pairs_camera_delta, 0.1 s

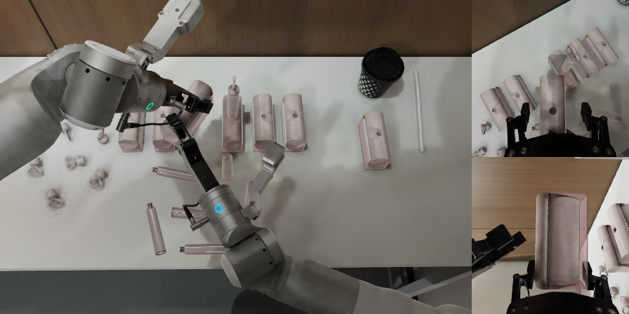R -103 -43 782, -50 -78 38, 1 44 90, 61. L -84 -104 739, 27 -10 96, 87 46 -20, 69. Camera 872, 2 -42 -91

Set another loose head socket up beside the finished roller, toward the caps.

R: position x=+1 y=-1 z=-1 rotation rx=+0.1 ry=-0.1 rz=+0.0 grip=-41 | L: position x=+0 y=+0 z=+1 rotation rx=-0.1 ry=+0.0 rz=-0.1 grip=+1
